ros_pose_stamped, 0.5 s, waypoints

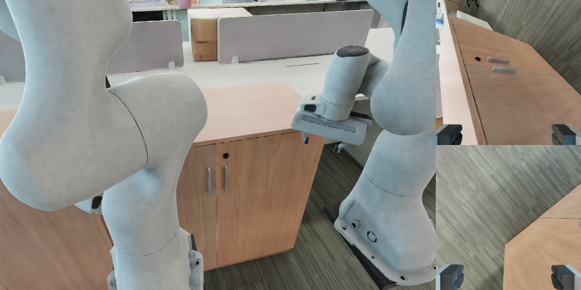R 253 -264 461, 2 3 -100, 63 78 3, 78. L 266 295 447, 53 -53 -67, -50 44 -75, 77. Camera -304 201 941, 78 -20 -59, -24 -97 0
right_pose: {position: {x: 0.2527, y: -0.2644, z: 0.4610}, orientation: {x: 0.332, y: 0.943, z: 0.016, w: 0.005}}
right_gripper: {position: 0.0779}
left_pose: {position: {x: 0.2663, y: 0.2952, z: 0.4471}, orientation: {x: -0.367, y: 0.835, z: -0.381, w: 0.150}}
left_gripper: {position: 0.0770}

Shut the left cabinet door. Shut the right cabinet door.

right_pose: {position: {x: 0.2531, y: -0.2639, z: 0.4594}, orientation: {x: 0.330, y: 0.944, z: 0.016, w: 0.004}}
right_gripper: {position: 0.0780}
left_pose: {position: {x: 0.2663, y: 0.2948, z: 0.4445}, orientation: {x: -0.367, y: 0.835, z: -0.382, w: 0.148}}
left_gripper: {position: 0.0780}
